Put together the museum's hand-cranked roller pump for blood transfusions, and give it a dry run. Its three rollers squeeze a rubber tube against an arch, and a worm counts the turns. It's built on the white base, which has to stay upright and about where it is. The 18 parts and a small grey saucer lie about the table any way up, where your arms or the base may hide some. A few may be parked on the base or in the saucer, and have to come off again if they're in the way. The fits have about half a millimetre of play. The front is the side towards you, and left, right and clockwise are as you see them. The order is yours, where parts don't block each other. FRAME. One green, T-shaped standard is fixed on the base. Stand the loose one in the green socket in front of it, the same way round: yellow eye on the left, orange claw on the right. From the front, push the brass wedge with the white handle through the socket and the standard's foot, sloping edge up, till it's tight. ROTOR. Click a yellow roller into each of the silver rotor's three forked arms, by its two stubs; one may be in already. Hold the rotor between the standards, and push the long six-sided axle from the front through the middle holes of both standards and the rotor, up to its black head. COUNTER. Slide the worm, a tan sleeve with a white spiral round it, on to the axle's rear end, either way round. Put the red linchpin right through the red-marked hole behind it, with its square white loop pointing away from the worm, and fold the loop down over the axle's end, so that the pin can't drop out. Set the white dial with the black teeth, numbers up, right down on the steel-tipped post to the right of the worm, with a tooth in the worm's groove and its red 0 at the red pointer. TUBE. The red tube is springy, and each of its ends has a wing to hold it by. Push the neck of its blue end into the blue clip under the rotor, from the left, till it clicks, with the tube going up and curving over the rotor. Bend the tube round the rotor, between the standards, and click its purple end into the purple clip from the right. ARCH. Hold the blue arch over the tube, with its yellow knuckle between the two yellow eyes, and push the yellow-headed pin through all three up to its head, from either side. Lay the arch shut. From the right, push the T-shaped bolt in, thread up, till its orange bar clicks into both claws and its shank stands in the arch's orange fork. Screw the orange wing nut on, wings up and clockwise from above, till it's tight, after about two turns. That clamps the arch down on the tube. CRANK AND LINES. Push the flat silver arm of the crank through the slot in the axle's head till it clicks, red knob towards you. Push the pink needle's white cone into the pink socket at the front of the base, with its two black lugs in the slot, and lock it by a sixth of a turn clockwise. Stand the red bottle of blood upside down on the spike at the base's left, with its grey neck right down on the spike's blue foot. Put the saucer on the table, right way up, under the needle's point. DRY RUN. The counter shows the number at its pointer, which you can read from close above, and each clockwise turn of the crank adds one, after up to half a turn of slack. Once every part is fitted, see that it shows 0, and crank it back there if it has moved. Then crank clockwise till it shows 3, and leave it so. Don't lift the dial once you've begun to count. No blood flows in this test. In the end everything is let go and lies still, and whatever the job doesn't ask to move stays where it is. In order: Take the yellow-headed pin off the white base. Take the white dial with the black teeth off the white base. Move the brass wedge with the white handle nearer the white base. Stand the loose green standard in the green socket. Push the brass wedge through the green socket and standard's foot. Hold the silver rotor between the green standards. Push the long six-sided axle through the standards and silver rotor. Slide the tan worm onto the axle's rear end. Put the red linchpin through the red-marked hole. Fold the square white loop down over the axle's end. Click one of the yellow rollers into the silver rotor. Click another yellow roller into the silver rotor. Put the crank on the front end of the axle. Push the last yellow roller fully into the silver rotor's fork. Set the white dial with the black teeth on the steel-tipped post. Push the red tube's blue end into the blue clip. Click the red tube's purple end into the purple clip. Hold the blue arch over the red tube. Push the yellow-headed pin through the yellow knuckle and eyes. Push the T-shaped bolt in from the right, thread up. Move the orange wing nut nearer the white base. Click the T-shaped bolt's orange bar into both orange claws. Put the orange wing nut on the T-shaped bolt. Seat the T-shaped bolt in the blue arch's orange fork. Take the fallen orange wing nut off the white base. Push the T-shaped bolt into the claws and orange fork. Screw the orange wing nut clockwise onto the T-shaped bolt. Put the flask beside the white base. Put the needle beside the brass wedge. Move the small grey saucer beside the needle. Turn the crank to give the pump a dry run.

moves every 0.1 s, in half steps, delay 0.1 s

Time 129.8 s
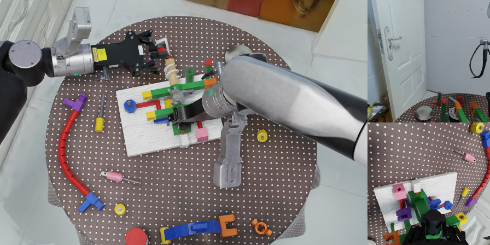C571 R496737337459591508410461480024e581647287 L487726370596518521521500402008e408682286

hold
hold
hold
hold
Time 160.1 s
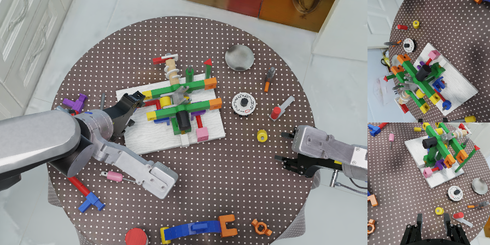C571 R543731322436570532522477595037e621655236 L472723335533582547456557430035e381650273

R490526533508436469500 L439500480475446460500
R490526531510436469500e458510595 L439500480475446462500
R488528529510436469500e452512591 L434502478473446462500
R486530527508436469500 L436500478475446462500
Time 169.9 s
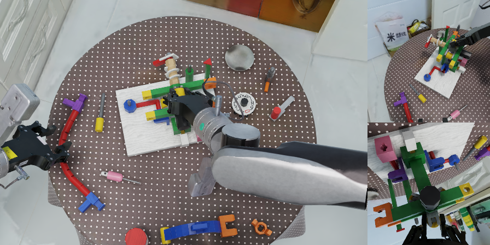C571 R494730349464567564407469480021e588658283 L439722323548573549571500430035e365651229

R492504499506500474490
R488504497506498470490
R490504497506498470490
R492504499508500467490
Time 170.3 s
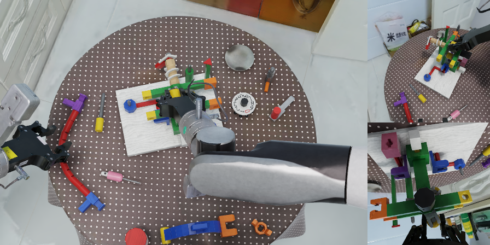C571 R492730349474570567404483479021e582657286 L439722323548573549571500430035e365651229

R492504499508500467490
R494504498505498482490
R498502498
hold
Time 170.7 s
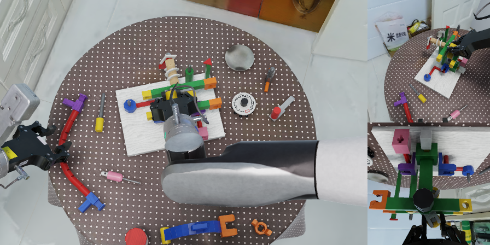C571 R491731348487570570402503479021e572654290 L439722323548573549571500430035e365651229

hold
R502500502500500500515
R500500502500500500515
R500500500500500500513
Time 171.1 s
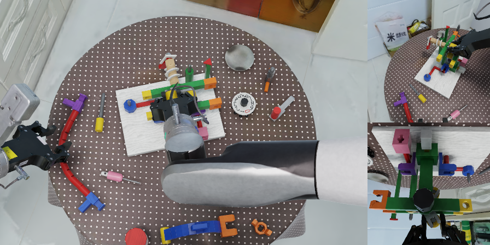C571 R491731348487570570402503479022e572654290 L439722323548573549571500430035e365651229

hold
hold
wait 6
R505484486
R506468470
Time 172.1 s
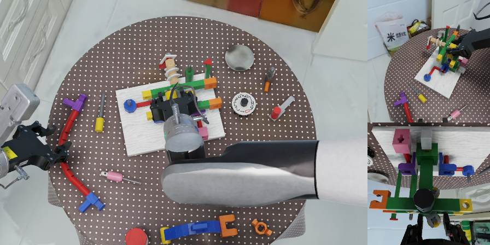C571 R491731348487571570402503479035e573654290 L439722323548573549571500430035e365651229

R517452453493500511500
R526446442487498521500
R539458455477498544500e620484436
R544476467466500562500e640508409
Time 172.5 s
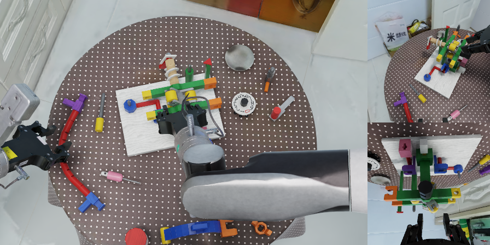C571 R494723338482573566403496478035e581650287 L439722323548573549571500430035e365651229

R552488493462508569500
R542500501462510569500
R538508505462510569500
R538512505462510569500
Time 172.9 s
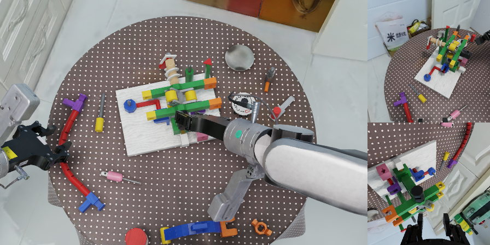C571 R499720333441568544421440487035e605655268 L439722323548573549571500430035e365651229

R538514505462510567500
R536514506462510567500
R534514504460510567500
R534518504460508567500
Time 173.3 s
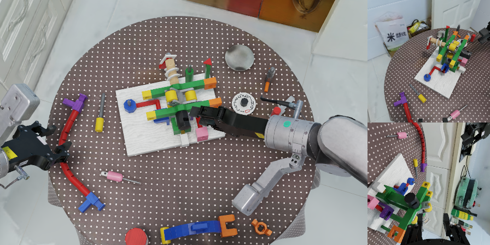C571 R504720333414540532462408511035e611663259 L439722323548573549571500430035e365651229

R534518504462510567500
R530522502462512565500e484568495
R532524500464518563500e483570489
R532526502462524561500
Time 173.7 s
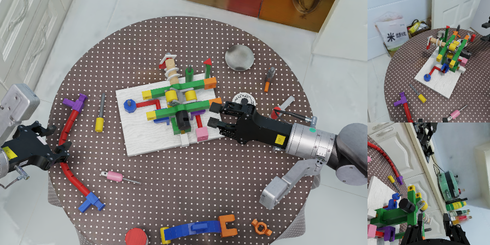C571 R511720334406503534511408537035e610673258 L439722323548573549571500430035e365651229

R534530500460530555500
R536528502461536553500
R538530499459542549500
R538532499457546547500
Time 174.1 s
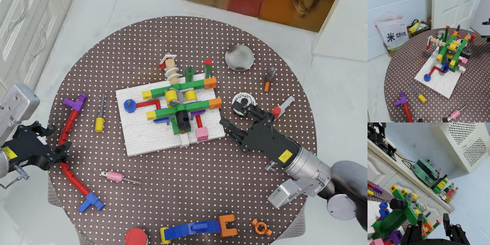C571 R518723336418480554550429550035e608683255 L439722323548573549571500430035e365651229

R538534499459548541500
R540538501458552539500
R536540502458554535500e492536468
R528542500456554533500e484540473
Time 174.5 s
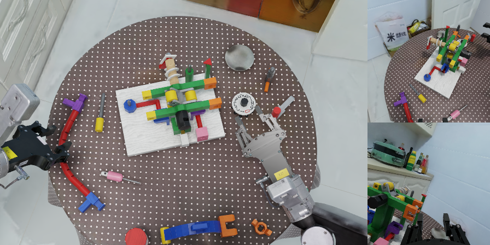C571 R529730338457482588588469537035e607690249 L439722323548573549571500430035e365651229

R528546500456556531500
R524548500456556527500
R520550501455558523500
R516550503455560521500e435568494
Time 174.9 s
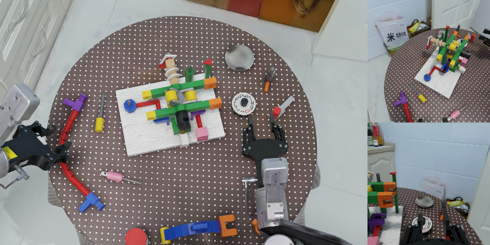C571 R536740339494505600600492506035e603697247 L439722323548573549571500430035e365651229

R512552505455558521500e421576489
R518560501453560523500
R514546501465548516500
R515548491471540516500e371580424
